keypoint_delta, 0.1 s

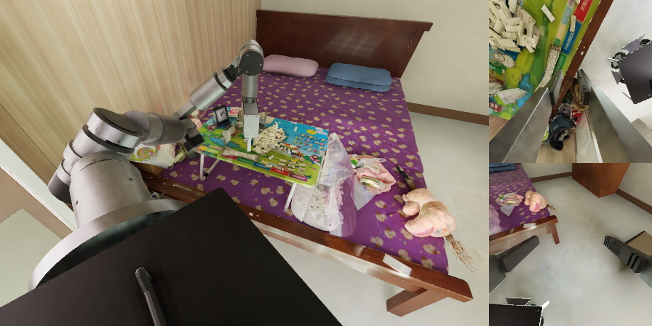R 489 488 -174, 63 59 50, 63 -1 -78, 92. L 16 476 584, 0 100 0, 6 0 -100, 21. Base. Head 52 44. Camera 580, 0 69 72, 100 0 0

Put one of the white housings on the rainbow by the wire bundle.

R500500500 L500500500500500504500500495 B509504489 E500500
